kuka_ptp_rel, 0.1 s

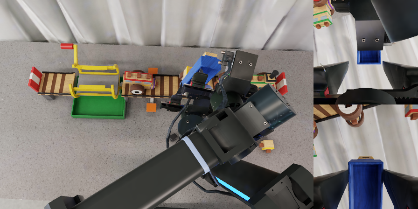R joints 34 106 37 50 35 26, 415 -91 227, 96 -4 -28, 11 97 23, 52. L joints -59 121 114 -43 -48 -25, 385 -128 364, 85 2 -53, 13 96 24, 67. Camera 150 3 845, 33 1 -94, -1 -100 -1

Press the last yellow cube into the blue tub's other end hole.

R: GRIP(11.3)
L: PTP_REL {A1 -0.05, A2 -0.05, A3 -0.03, A4 -0.03, A5 -0.03, A6 -0.05}
L: GRIP(67.9)
